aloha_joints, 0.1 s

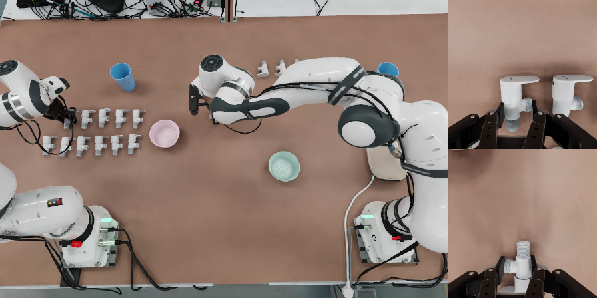R joints 39 56 20 -75 -20 127 -27, 432 70 19, 0 0 -100, 100 2 0, 41. L joints 12 17 7 -145 -3 161 21, 427 689 19, 0 0 -100, 2 -100 0, 41. Camera -88 40 1025, 35 0 -94, -1 -100 -1
[0.212, 0.291, 0.119, -2.528, -0.059, 2.808, 0.373, 0.46, 0.689, 0.976, 0.352, -1.304, -0.350, 2.209, -0.467, 0.46]

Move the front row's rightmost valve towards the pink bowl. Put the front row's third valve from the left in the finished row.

[0.212, 0.288, 0.120, -2.533, -0.057, 2.805, 0.372, 0.01, 0.689, 0.976, 0.352, -1.304, -0.350, 2.209, -0.467, 0.01]
